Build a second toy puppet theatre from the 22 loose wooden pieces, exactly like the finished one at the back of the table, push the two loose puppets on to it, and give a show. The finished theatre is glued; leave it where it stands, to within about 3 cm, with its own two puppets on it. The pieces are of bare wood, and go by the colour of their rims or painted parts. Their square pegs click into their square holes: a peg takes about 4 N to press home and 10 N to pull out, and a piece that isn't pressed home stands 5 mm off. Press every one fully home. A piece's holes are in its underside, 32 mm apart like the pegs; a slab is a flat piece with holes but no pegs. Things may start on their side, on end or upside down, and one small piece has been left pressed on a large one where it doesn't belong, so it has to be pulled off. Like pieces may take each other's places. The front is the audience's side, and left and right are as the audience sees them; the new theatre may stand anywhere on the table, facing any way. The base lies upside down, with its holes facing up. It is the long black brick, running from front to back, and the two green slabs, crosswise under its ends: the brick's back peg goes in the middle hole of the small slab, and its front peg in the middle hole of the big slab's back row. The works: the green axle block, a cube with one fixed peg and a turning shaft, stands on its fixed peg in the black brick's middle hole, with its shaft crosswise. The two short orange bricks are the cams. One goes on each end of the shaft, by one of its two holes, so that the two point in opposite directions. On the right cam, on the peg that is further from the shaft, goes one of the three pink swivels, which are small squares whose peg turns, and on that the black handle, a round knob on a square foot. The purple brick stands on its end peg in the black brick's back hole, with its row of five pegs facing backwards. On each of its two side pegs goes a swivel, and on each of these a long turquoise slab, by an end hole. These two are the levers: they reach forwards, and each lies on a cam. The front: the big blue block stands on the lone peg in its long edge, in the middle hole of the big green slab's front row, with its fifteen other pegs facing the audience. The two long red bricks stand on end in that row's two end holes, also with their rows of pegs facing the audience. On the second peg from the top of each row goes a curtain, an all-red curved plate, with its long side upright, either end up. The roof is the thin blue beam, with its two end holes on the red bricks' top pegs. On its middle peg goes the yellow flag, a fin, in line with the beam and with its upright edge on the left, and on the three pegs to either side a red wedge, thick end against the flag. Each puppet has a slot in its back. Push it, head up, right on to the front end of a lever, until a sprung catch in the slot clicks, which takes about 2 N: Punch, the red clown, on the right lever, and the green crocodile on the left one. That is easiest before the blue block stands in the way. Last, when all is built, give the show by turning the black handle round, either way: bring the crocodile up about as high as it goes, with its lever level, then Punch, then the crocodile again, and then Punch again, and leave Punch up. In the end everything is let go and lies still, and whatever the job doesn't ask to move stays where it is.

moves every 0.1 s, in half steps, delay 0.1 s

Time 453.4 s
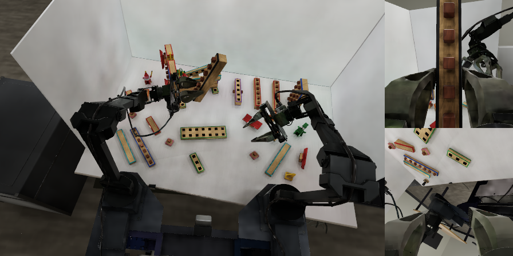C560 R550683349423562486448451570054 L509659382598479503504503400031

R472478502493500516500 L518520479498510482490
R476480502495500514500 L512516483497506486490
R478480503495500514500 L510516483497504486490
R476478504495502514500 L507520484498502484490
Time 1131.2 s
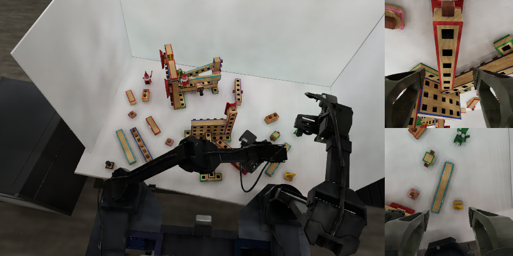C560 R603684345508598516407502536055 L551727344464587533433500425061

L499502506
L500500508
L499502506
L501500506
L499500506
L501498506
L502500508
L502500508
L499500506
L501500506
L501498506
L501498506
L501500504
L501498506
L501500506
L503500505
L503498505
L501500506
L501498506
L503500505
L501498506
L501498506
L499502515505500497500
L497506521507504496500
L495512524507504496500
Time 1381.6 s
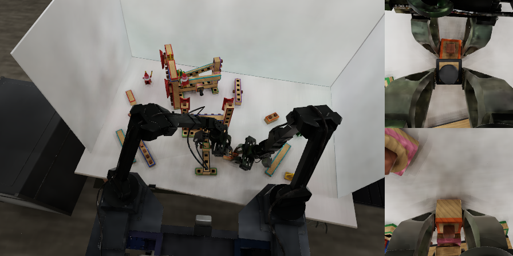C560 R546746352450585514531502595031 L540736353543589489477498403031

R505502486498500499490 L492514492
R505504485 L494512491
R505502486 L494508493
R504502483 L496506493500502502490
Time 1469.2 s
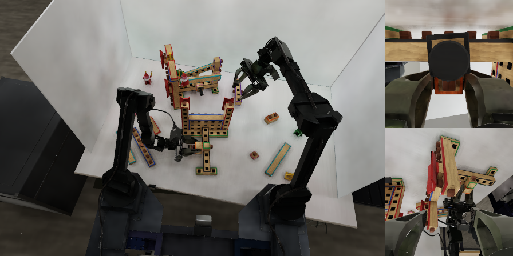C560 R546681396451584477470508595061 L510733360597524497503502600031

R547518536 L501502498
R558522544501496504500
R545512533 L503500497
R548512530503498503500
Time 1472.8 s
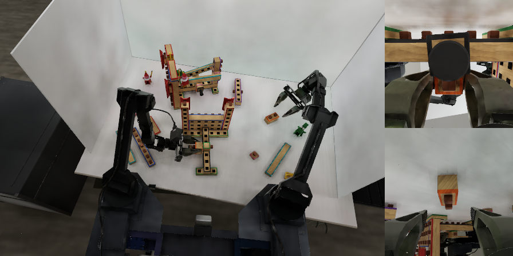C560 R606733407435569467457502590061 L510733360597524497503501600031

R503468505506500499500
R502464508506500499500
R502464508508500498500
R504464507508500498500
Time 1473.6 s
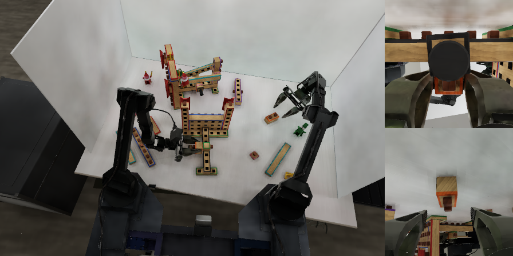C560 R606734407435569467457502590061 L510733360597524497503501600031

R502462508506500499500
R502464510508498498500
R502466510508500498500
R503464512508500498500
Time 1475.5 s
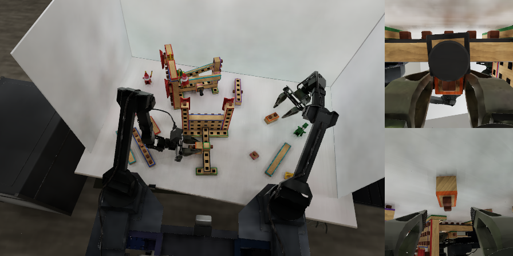C560 R606733407435568467457502590061 L510733360597524497503501600031

R486460509509498496500
R485462508509498496500
R481470506510498498500
R478482503508498498500
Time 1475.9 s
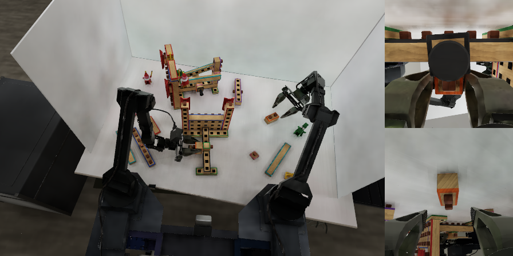C560 R604733406436569468457502590061 L510733360597524497503501600031

R475492500506498499500
R473492498506498499500
R473492500508498498500
R479490499508498498500 L501500496
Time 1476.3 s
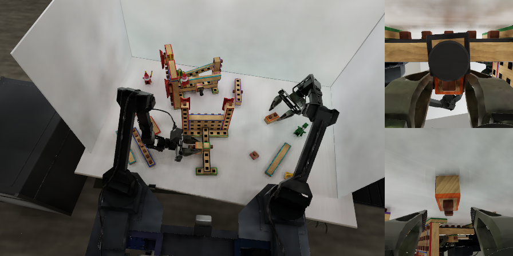C560 R600737404435569467457502590061 L510733360597524497503501600031

R482480504508498498500
R487478505508498498500
R487478505508498498500
R487480507506500499500
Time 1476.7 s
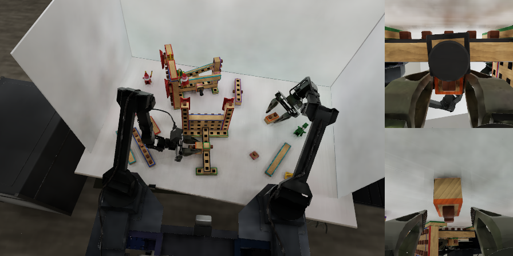C560 R598740403436569467456502590061 L510733360597524497503501600031

R487478505506500501500
R487480505506498501500
R485480506506498501500
R489476507506498499500
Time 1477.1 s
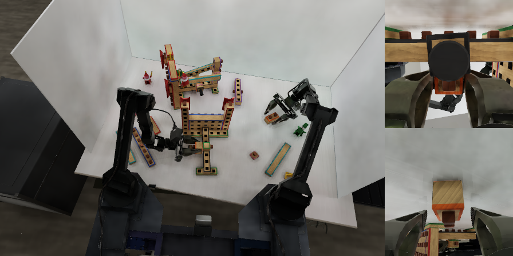C560 R596742402435569468457502590061 L510733360597524497503501600031

R492472510506498499500
R494468512508498498500
R498468509506500499500
R498468511508498498500
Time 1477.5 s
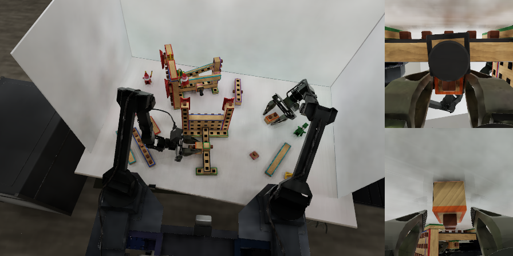C560 R595743402435569468457502590061 L510733360597524497503501600031

R498468511508498498500
R498468511506498499500
R496468511506498499500
R500470508506500499500
R498470511506500499500
R498466511508500498500
R498466511506500499500
R499468513506498499500
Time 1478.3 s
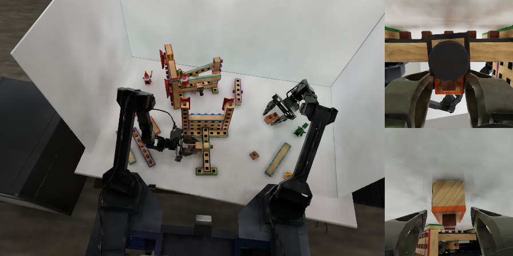C560 R595743402436569468457502590061 L510733360597524497503501600031

R498470511506498499500
R501470512506500499500
R501470512508500498500
R499470513508498498500
R499470513506498499500
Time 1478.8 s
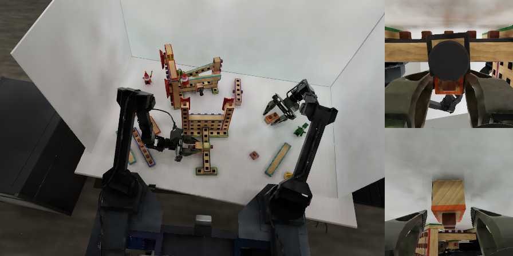C560 R595743402435569468457502590061 L510733360597524497503501600031

R498470511506500499500
R499470513508498498500
R497470513508498498500
R498470511506498499500
R498470511506498499500
R499468515508498498500
R499470513506500499500
R497468513508498498500
R498470511506498499460
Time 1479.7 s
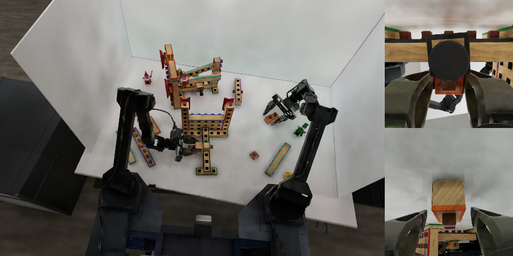C560 R595743402435569468457502590061 L510733360597524497503501600031

R499468513506498499460
R499470513506498499460
R501468514508500498469
R501470512508500498469
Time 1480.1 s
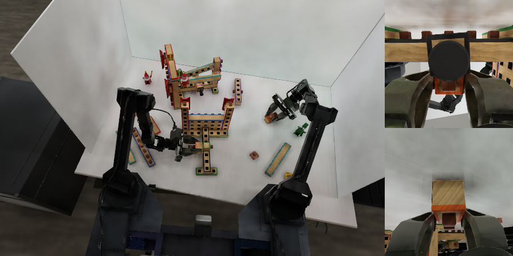C560 R595743402435569467456502590031 L510733360597524497503501600031

R499470513508500498469
R498470511506498499490
R498470511506498499490
R498470511506498499490
R499468513508498498490
R500470510506500499490
R498470511506500501490
R500470510506500499490
R500470510506500499490
R498470511506498499490
R501468512506500499490
R498470511506498499490
R498470511506498499490
R499470513506498499490
R499470513506500499490
R498470511506500499490
R499470513508500498490
R501470512508500498490
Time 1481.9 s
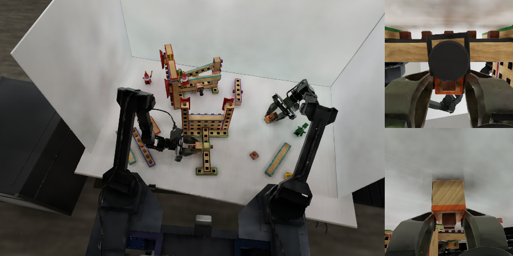C560 R595743402436569468457501590031 L510733360597524497503501600031

R498470511506498499490
R498468511506498499490
R498468511506498501490
R501470512506500499490
R498472511506498499490
R498472511506500499490
R498470511506498499490
R498470511506498499490
R500454510
R496436511506500499490
R497418505513492503490
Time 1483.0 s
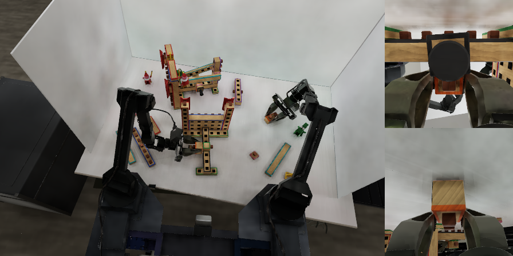C560 R595742402435569467456502590031 L510733360597524497503501600031

R499406496518486506490
R495418489526478513490
R497438480530474516490
R498450474532472515490
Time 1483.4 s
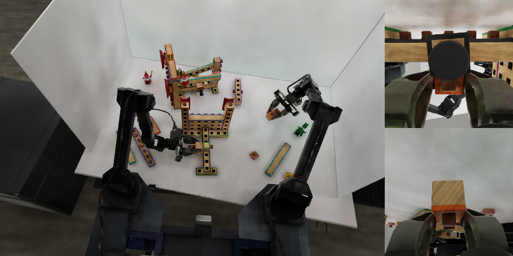C560 R594733400435568467447491584031 L510733360597524497503501600031

R499456471532474515490
R497456470533474517490
R497456468533472517490
R494458466533472517490
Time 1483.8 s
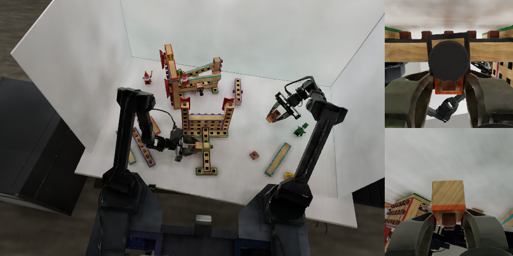C560 R593729394433567467435470570031 L510733360597524497503501600031

R492460465533472517490
R490460465533472517490
R491462463533472517490
R491462463535472517490
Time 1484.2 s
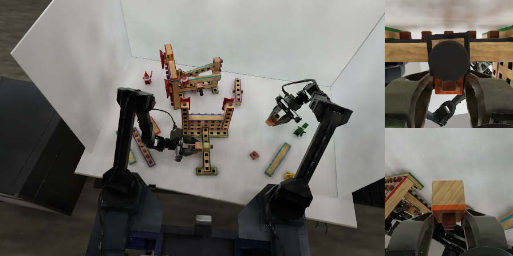C560 R591727387432565466428451550031 L510733360597524497503501600031

R489464462533474517490
R489464460533474517490
R488466458533472517490
R484466457533472519490
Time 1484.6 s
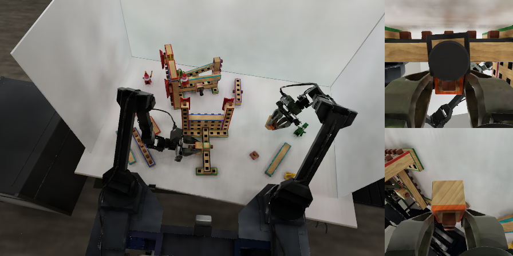C560 R588724379431564465428436526031 L510733360597524497503501600031

R486468456533474519490
R483470453533474519490
R485472452533474517490
R485474452533476517490
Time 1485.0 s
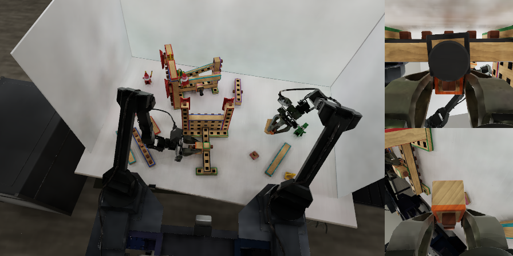C560 R586721371430562465433425500031 L510733360597524497503501600031

R480472451533474519490
R480474449533474519490
R479476447533474519490
R478476448531474519490
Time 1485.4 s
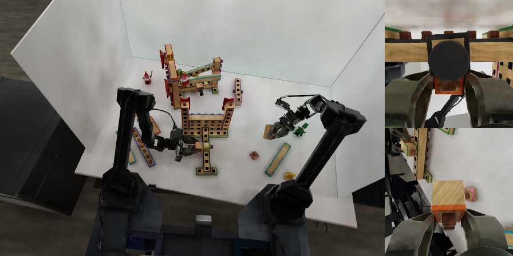C560 R583719362430561464445421473031 L510733360597524497503501600031

R478478448531476519490
R476480442531476519490
R477480444533476519490
R474482440531474519490
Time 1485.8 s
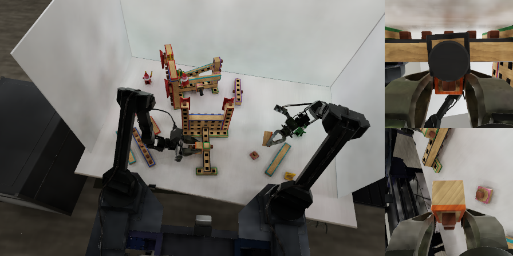C560 R579717352429560464461423450031 L510733360597524497503501600031

R472484443531476519490
R472484443531476519490
R470488443531476519490
R465490449531474517490
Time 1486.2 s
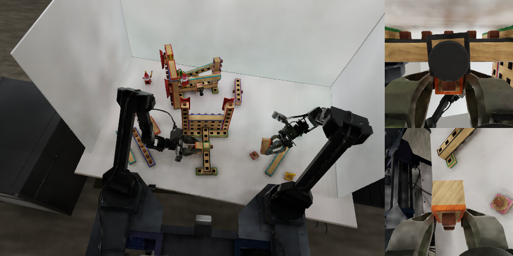C560 R575716343428559464480432430031 L510733360597524497503501600031

R464494453533474517490
R459500464532474513490
R454508480535476510490
R450516497536476504490
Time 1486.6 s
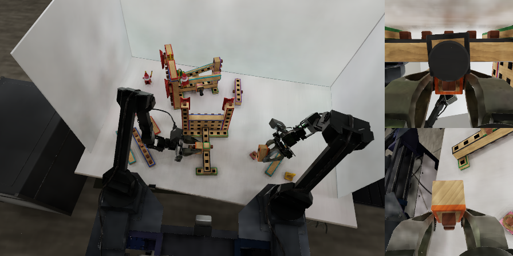C560 R570717337429561465497448415031 L510733360597524497503501600031

R447522508535476502490
R445528527532480497490
R444528540529486493490
R447528547525490494490
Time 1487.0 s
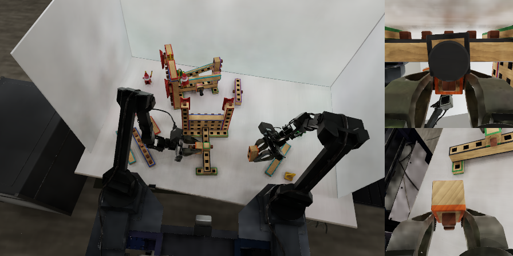C560 R562721341434569470509467406031 L510733360597524497503501600031

R444526552523492495490
R443524556523494493490
R439522557525494492490
R456514539518496496490
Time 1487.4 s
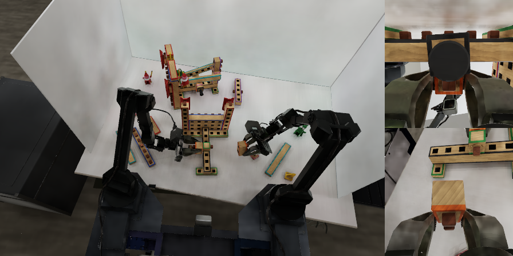C560 R553727350439576478512482402031 L510733360597524497503501600031

R454512531514496497490
R450510534516498496490
R448510531516498496490
R453508527512498497490
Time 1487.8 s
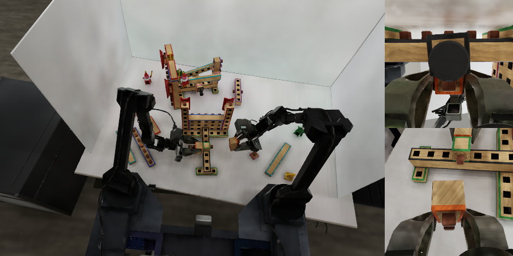C560 R545729357442580485514491401031 L510733360597524497503501600031

R469504517508498498490
R474500510
R472498504
R471498501
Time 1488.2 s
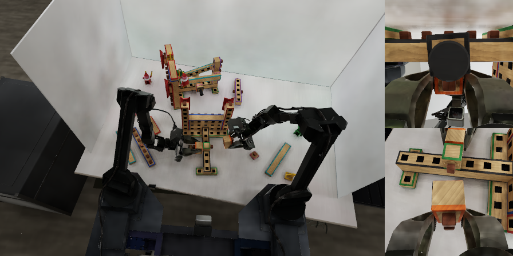C560 R540731360444582488515496401031 L510733360597524497503501600031

R474498502
R478498501
R480498501502502500490 L501502496
R478498501
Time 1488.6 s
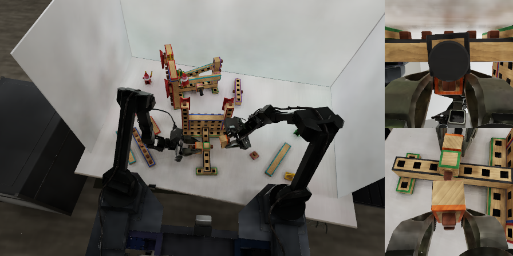C560 R537731361444582488515496401031 L510733360597524497503501600031

R479496499
R485496497
R491498498
R493496497
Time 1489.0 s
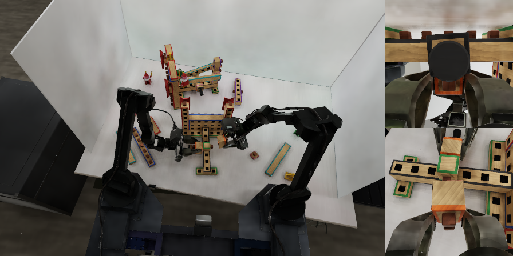C560 R534731361445583489515497401031 L510733360597524497503501600031

R495496497
R493496497
R493496497
R494496499
R494494499
R494494499
R493496497
R493496497
R494496499
R495496497
R493494497
R495496497
R494496499
R496496499
R495496497
R493496497
R495496497
R495496497
R495496497
R495496497
R495496497
R495496497
R492500494
R487504489500498502490
R485506487
R486508483500498502490
R485510481
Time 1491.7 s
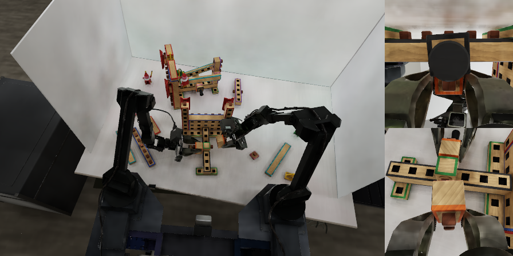C560 R533732361444583490515499401031 L510733360597524497503501600031

R488508482499498502490
R489504486
R489500490
R489500490
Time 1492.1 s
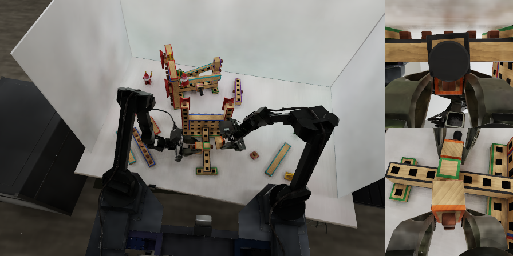C560 R532733360444582491516500401031 L510733360597524497503501600031

R488498491
R486496495
R485496495
R484496500
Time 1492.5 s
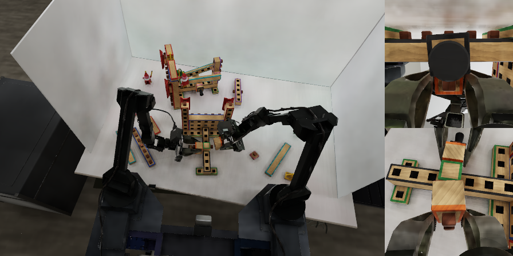C560 R530733360444582490517499401031 L510733360597524497503501600031

R485496499
R486494501500502502490
R488496501
R487496497
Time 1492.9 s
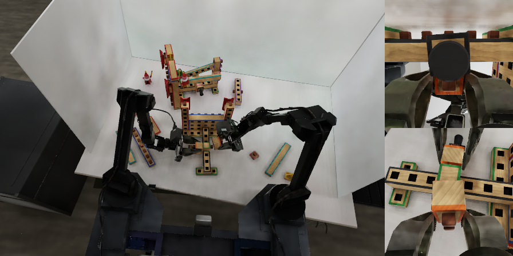C560 R529733360444582490516499401031 L510733360597524497503501600031

R487496497
R485494499
R500500500
hold
hold
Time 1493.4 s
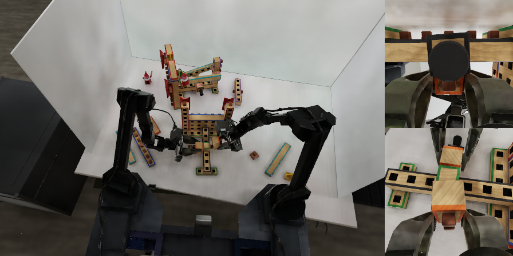C560 R528733360444582490516499401031 L510733360597524497503501600031

hold
hold
R486494495502498501490 L505498495
R478490493504496501490 L509498494500502500490
R480496486500496502490 L508498492
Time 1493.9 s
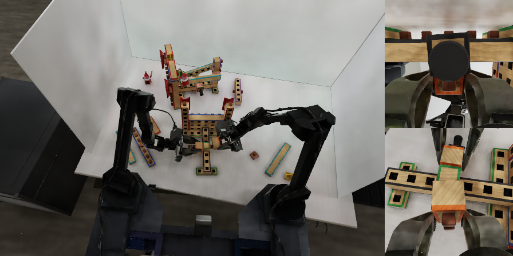C560 R528734360444582490517500401031 L510733360597524497503501600031

R481500480 L508498492
R482504475498494500490 L508498490
R483506471496494501490 L510498489
R482508467496492499490 L508498490
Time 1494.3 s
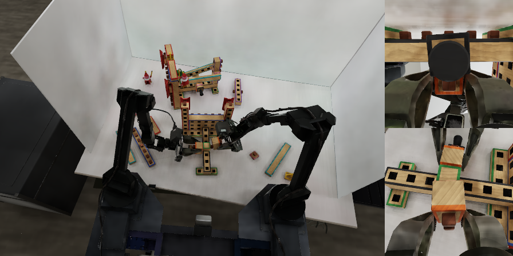C560 R528734360444582491517501401031 L510733360597524497503501600031

R483512463496494499490 L508498492
R482514459494492499490 L508498490
R484514457494490499490 L508498492
R484514459492492502490 L508498492
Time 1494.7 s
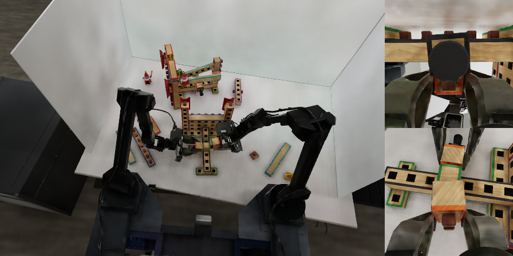C560 R529734360444582492516501401031 L510733360597524497503501600031

R485512462493494504490 L508498492
R486512464493500506490 L510498489
R486510464492504508490 L508496492
R486512464492504510490 L508498492
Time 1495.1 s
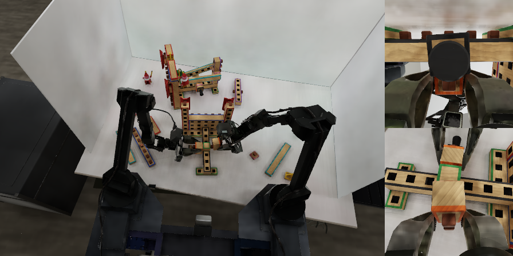C560 R528734360441580494513502401031 L510733360597524497503501600031

R484510467492504510490 L508498490
R482510467492506510490 L508498490
R481506470494506512490 L508496492
R481504472498504509490 L508496490
